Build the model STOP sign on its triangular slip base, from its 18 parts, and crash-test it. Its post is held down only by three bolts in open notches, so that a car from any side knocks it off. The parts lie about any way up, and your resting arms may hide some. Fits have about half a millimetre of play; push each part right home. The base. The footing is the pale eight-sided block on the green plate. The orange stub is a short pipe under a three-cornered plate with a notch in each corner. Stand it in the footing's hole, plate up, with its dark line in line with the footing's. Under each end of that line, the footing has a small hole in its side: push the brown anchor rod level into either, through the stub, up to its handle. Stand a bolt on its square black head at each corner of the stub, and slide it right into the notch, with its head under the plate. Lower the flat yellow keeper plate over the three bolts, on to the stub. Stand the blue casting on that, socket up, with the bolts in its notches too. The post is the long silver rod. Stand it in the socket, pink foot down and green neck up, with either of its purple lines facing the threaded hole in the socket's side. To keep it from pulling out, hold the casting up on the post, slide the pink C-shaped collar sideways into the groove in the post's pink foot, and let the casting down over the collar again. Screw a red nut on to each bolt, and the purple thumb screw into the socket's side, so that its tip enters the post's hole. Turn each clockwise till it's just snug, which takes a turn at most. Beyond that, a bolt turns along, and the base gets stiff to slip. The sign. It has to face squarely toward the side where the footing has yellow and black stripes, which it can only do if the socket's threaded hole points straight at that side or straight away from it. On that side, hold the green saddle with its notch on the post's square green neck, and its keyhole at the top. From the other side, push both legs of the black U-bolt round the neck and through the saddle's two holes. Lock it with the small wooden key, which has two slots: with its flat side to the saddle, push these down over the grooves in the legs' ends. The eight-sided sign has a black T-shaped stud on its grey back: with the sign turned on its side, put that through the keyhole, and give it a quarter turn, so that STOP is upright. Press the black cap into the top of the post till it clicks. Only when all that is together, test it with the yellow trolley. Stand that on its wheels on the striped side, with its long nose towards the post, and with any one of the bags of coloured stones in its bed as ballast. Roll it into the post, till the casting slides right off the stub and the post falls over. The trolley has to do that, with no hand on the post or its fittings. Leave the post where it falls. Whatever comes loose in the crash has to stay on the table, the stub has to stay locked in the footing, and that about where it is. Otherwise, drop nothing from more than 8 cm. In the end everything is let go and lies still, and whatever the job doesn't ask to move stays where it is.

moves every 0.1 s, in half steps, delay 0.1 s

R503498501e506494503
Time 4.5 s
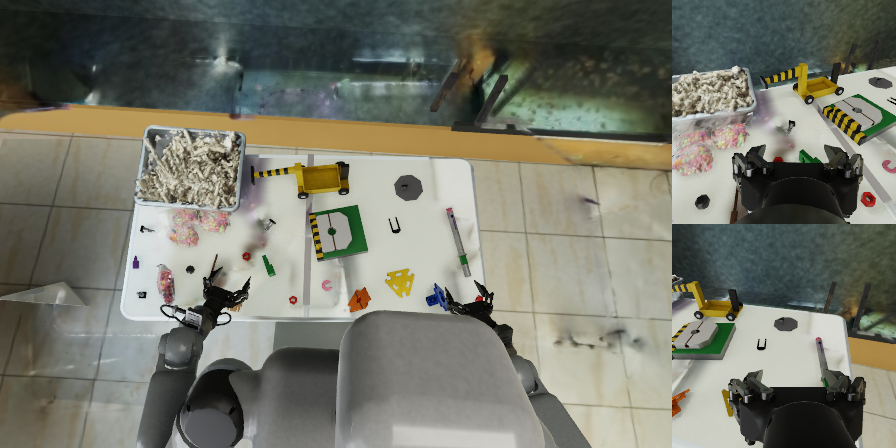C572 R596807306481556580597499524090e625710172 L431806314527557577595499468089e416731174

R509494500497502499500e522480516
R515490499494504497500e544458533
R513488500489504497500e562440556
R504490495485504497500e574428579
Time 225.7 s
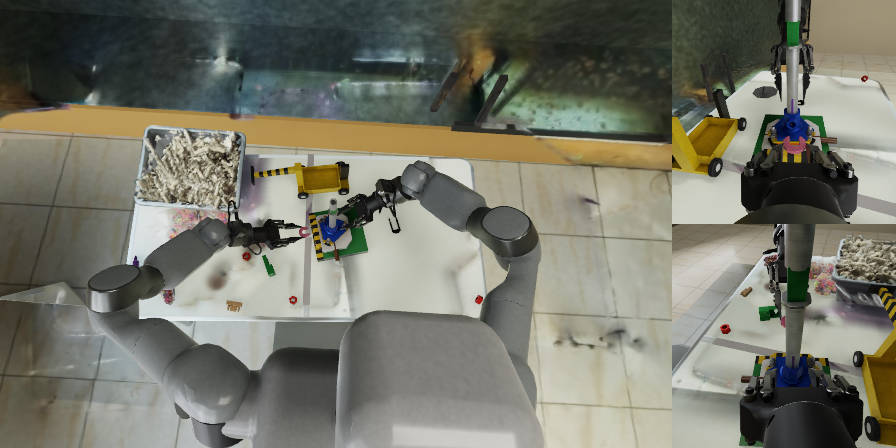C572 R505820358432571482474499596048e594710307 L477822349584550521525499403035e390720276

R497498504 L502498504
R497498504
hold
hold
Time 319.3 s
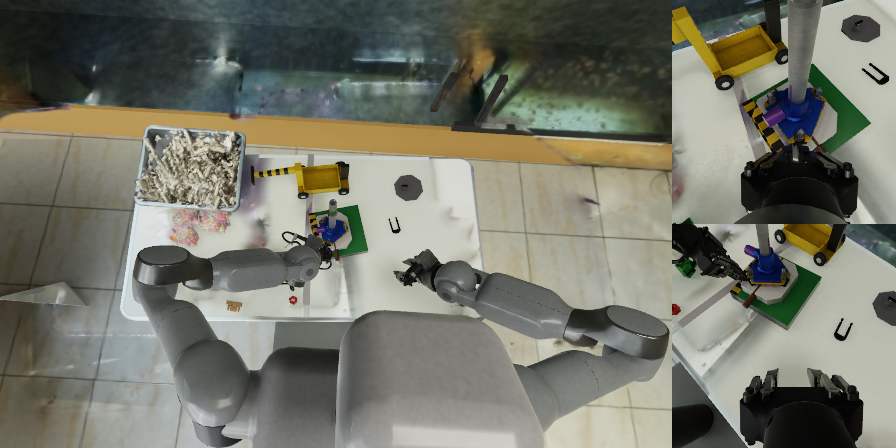C572 R553822322471591530570499572044e643709257 L494838343520587545592499462009e406726291

L488464463495484496500
L491476464493470490500
L491490464490458485500
L483502464489450483500
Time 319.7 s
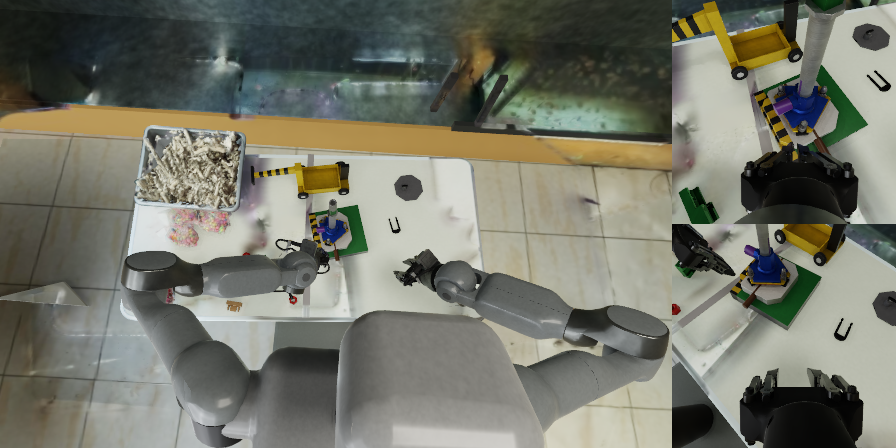C572 R553822322471591530570499572044e643709257 L491832337517588545597494477009e401726287

L483506464489446483505
L483506464486446482505
L486504464486446482506
L483502466489446483500
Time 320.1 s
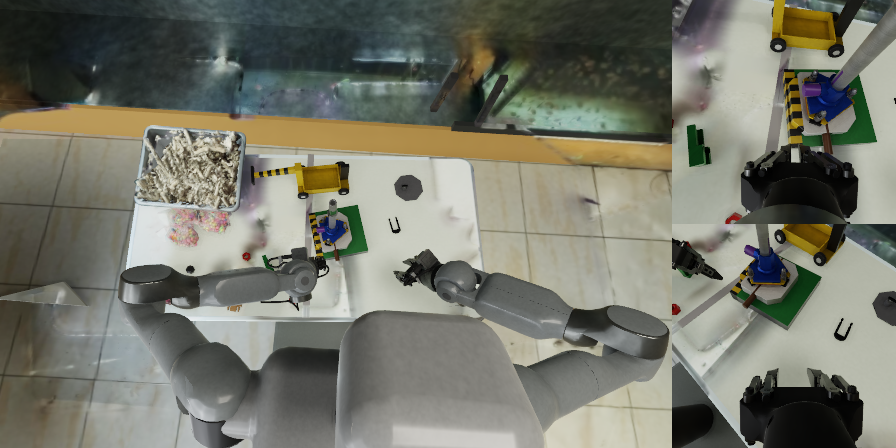C572 R553822322471591530570499572044e643709257 L486833330510590543597481517013e399730280

L483504464489448483505
L481506463487446484500
L483504464486446482505
L484504465488446481500
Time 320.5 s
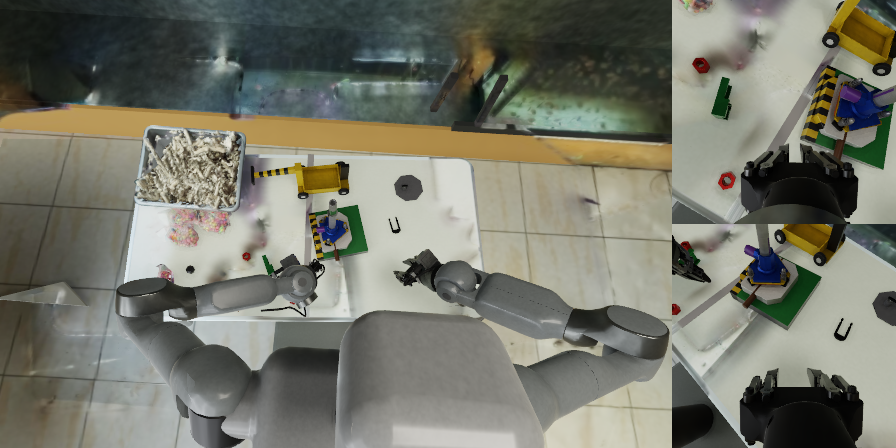C572 R553822322471591530570499572044e643709257 L482834323504592538579473555018e397734274

L483504466489446483500
L484504465489448483500
L484504465489446483505e493528434
L483504466489446483505e495532424
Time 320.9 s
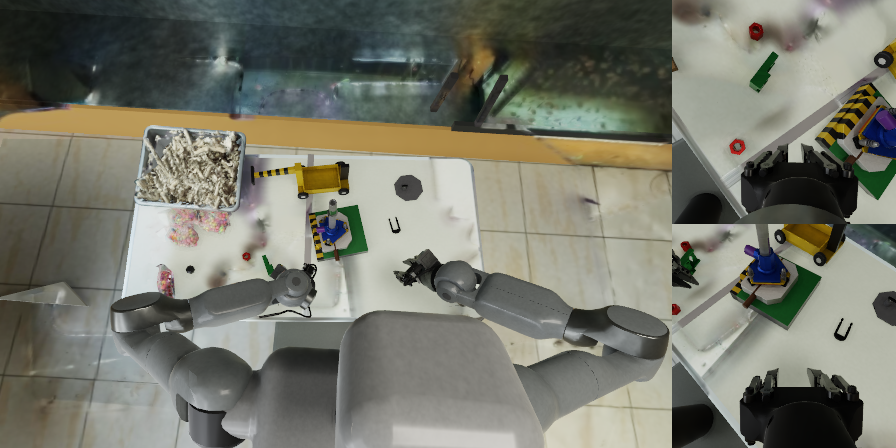C572 R553822322471591530570499572044e643709257 L478836317502595533548471583021e395738264

L485506463488446481506
L484504465488446481500
L483506462485444481505
L483506462487442480500e580568333
